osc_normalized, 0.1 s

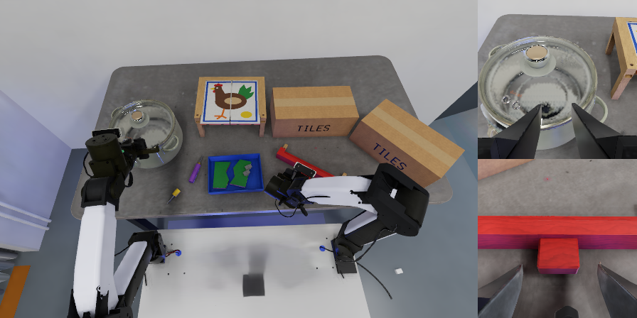R 234 -208 38, 64 -43 -64, -56 -83 -1, 64. L 277 324 260, 84 7 -53, 9 -100 0, 26. Camera -117 22 862, 47 0 -88, -3 -100 -2

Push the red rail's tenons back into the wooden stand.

[0.020, -0.023, -0.023, -0.001, 0.000, -0.006, -0.47, 0.000, 0.000, 0.000, 0.000, 0.000, 0.000, 0.41]
